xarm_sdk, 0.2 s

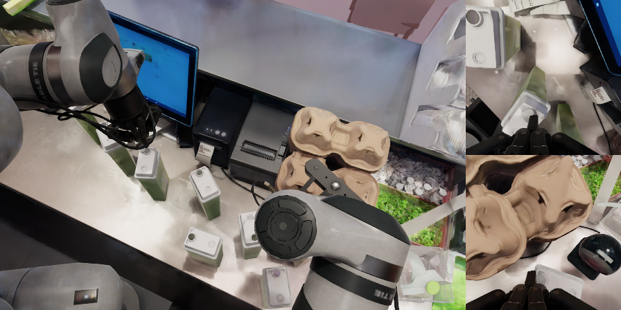R 344 -39 232, 38 -15 -91, -42 -91 -3, 0. L 360 368 235, -11 -16 -98, 83 -56 0, 0. Camera 105 27 906, 41 18 -89, 41 -91 0
right.set_servo_cartesian([343.9, -39.4, 232.3, -178.3, -24.3, -25.3])
right.set_gripper_position(3)
left.set_servo_cartesian([360.0, 368.4, 235.0, 179.9, 11.0, 55.6])
left.set_gripper_position(1)

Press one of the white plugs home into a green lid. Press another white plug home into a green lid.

right.set_servo_cartesian([337.7, -44.7, 222.3, -180.1, -23.0, -24.0])
right.set_gripper_position(0)
left.set_servo_cartesian([354.0, 366.2, 223.4, 180.2, 11.2, 56.2])
left.set_gripper_position(0)
